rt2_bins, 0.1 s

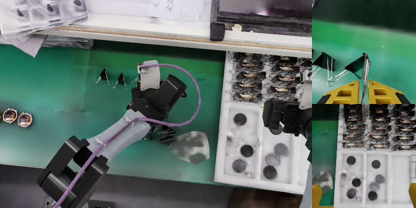R 277 -277 312, 51 -1 -86, 1 -100 2, 93. L 388 73 75, 68 25 -69, 26 -96 -9, 5. Camera 57 10 1046, 27 3 -96, 10 -100 0

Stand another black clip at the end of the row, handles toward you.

0 128 128 128 128 128 128 0 126 129 120 131 133 129 255
